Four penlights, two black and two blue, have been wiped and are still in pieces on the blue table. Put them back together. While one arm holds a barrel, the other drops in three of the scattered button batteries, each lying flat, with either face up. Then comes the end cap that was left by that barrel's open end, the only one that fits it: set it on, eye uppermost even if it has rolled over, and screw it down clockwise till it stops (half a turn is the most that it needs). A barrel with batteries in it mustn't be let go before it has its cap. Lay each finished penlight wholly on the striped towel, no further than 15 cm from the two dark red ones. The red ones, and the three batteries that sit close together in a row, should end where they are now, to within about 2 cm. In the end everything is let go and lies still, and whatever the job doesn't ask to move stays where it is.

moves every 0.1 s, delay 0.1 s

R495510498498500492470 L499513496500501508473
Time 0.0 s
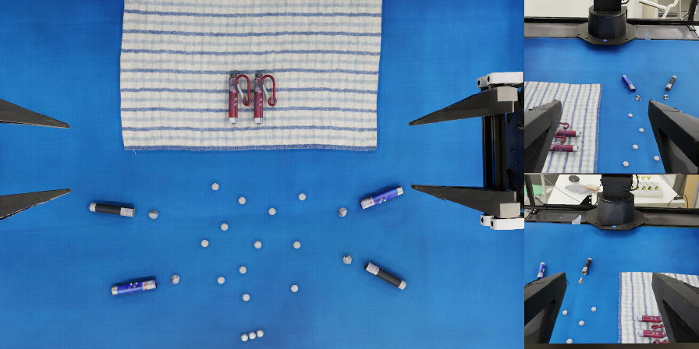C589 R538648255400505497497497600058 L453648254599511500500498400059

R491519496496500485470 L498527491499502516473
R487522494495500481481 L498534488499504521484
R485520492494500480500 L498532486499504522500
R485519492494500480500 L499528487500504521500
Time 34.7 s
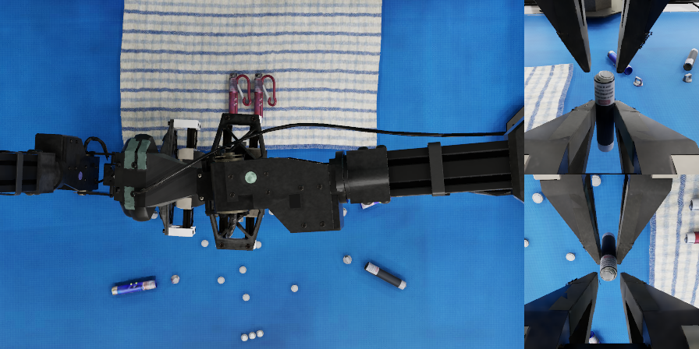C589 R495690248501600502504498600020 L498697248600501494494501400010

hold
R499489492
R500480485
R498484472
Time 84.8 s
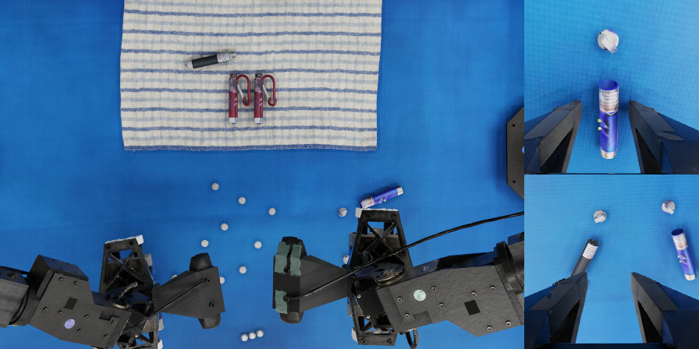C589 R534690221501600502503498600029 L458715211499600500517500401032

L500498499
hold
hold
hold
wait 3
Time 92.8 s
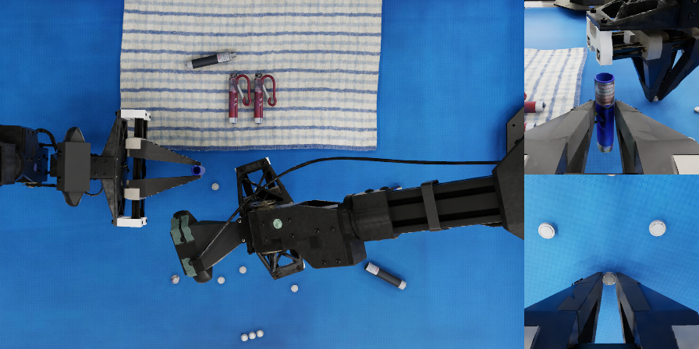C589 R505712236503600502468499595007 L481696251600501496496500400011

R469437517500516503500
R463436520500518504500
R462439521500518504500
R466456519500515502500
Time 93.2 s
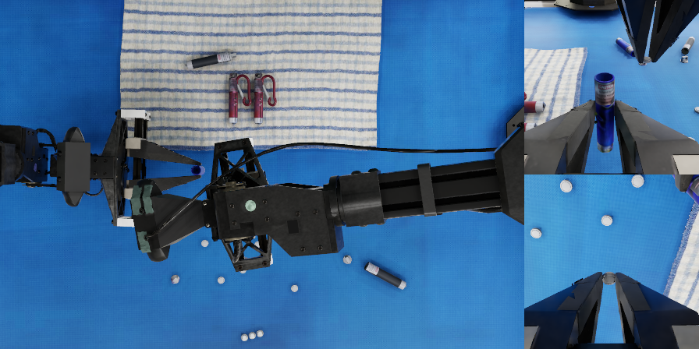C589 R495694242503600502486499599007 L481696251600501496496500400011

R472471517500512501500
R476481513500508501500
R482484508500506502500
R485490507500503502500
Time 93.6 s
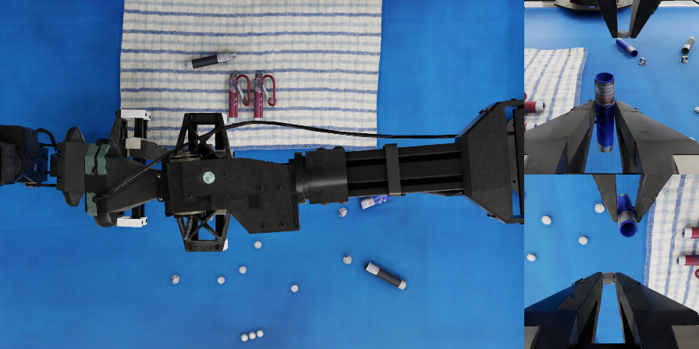C589 R486686248503600502500498600007 L481696251600501496496500400011

R486494505
R488497505
R489496504
R490496503
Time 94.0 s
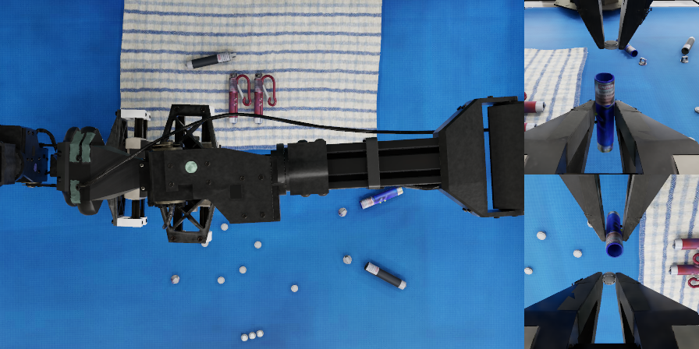C589 R482687250504600502502498600007 L481696251600501496496500400011

R491495503
R491494503
R491494502
R494493501
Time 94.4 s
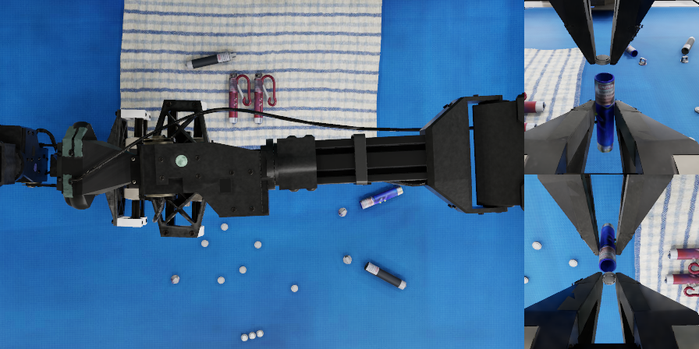C589 R480689251504600502502498600007 L481696251600501496496500400011

R496492500
R497491499
R497491499
R497491499
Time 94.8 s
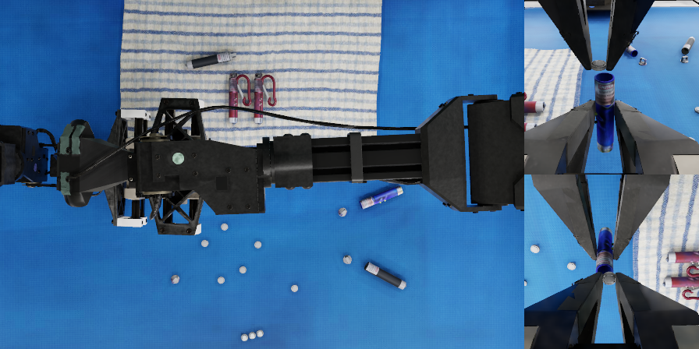C589 R479689252504600502502498600007 L481696251600501496496500400011

R498492499
R498494499
R499494499
R500496499
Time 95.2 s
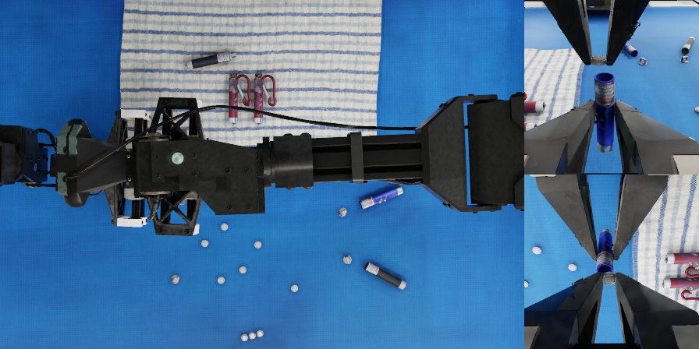C589 R478688252502600502502498600007 L481696251600501496496500400011

R500498500
R500498499
R500497499
R500497500
R500497499
R500497499
R500498500
R500497500
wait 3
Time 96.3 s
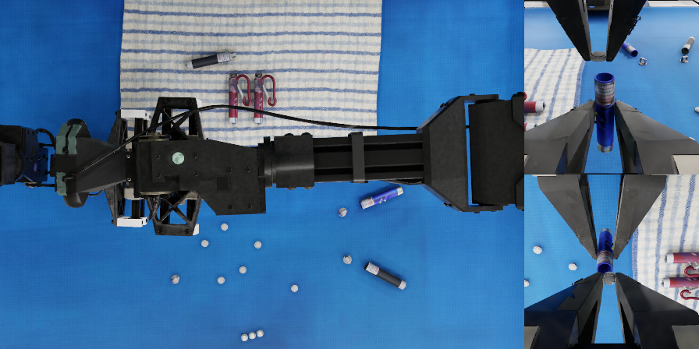C589 R478687252502600502502498600007 L481696251600501496496500400012

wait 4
R501503499
R502506498
R503509496
R503510496
R503508496
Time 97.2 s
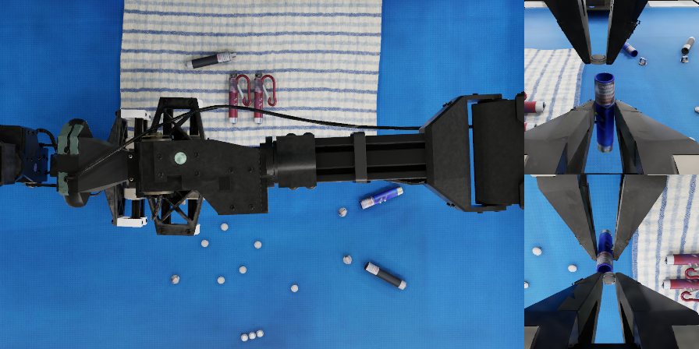C589 R478688252501600502502498600007 L481696251600501496496500400012

R503505497
R503504497
R502503497
R502504498
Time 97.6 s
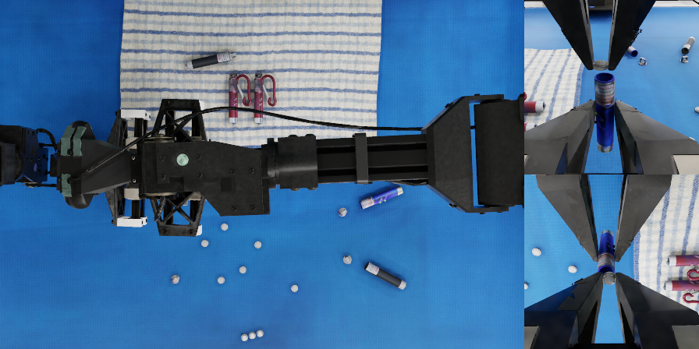C589 R479689251501600502502498600007 L481696251600501496496500400012

R501503498
R501501498
R501502499
R501502499
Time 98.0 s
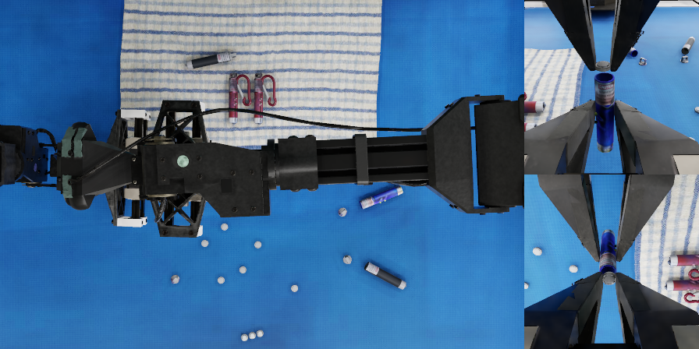C589 R479689251502600502502498600007 L481696251600501496496500400012

hold
hold
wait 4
R499500500500500500521
R500500500500500500521
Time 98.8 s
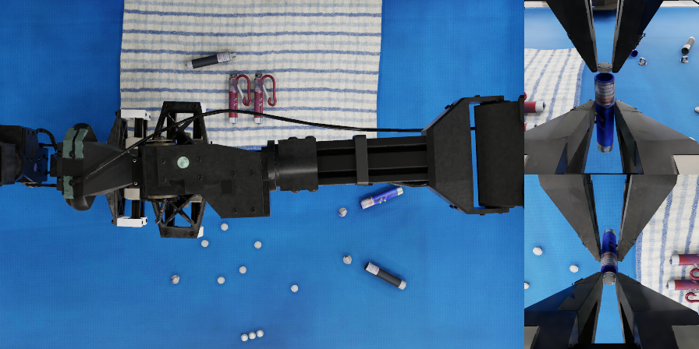C589 R479689251502600502502498600011 L481696251600501496496500400012

R499500500500500500514
hold
R504490494
R509481486
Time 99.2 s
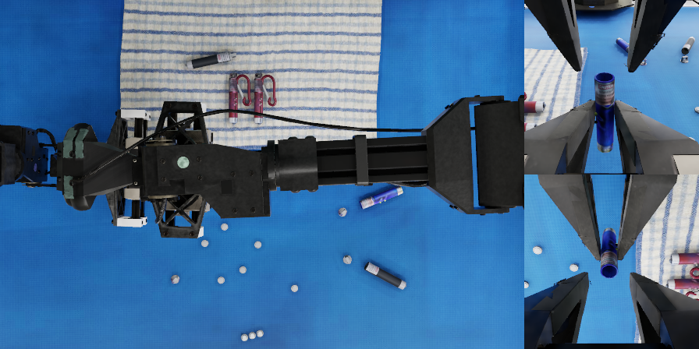C589 R480689251502600502502498600027 L481696251600501496496500400012

R515486476
R520497468
R522509467
R521519470
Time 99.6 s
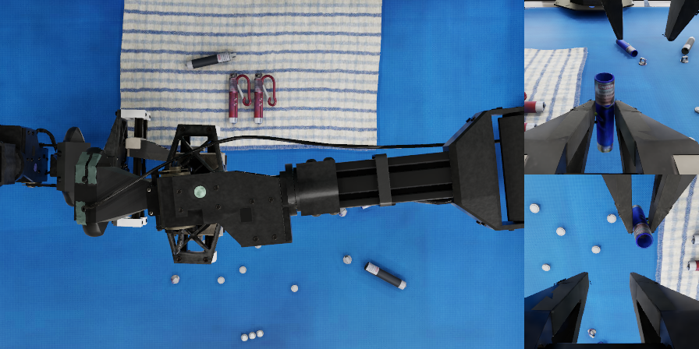C589 R485686243502600502503498600027 L481696251600501496496500400012

R519525474
R518530477
R513521486
R512520485
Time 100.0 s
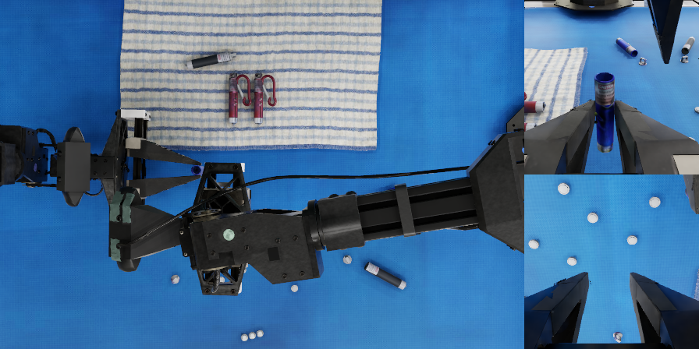C589 R491695233502600502502498600027 L481696251600501496496500400012

R514523484
R515526481
R513520484
R510519488
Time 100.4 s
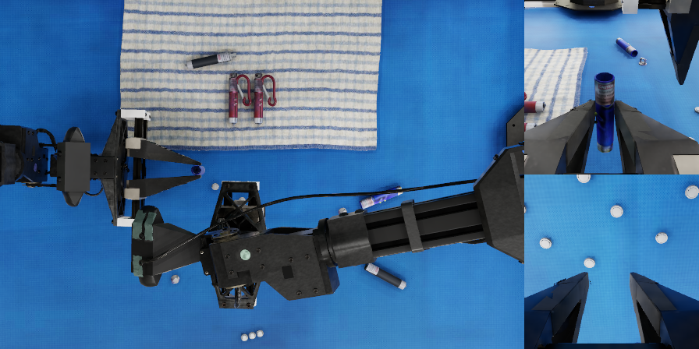C589 R495702228502600502502498600027 L481696251600501496496500400012

R508518493
R507519496
R507518496
R506516496
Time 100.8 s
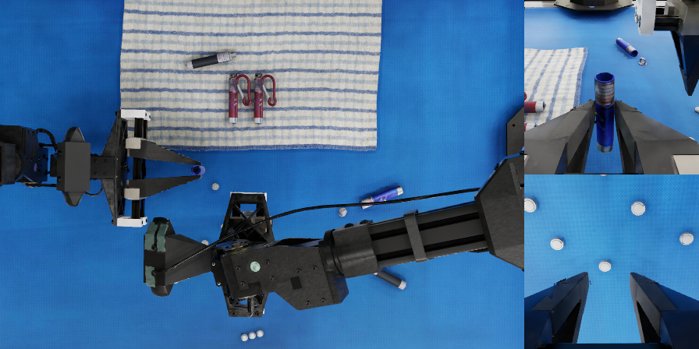C589 R497706225500600502502498600027 L481696251600501496496500400012

R505515498
R504516500
R505519501
R505520501
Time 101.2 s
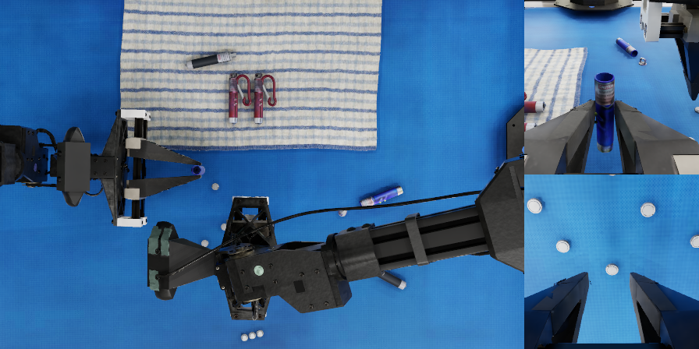C589 R497708224499600501502499600027 L481696251600501496496500400012

R506521502
R506518501
R505515502
R505513502
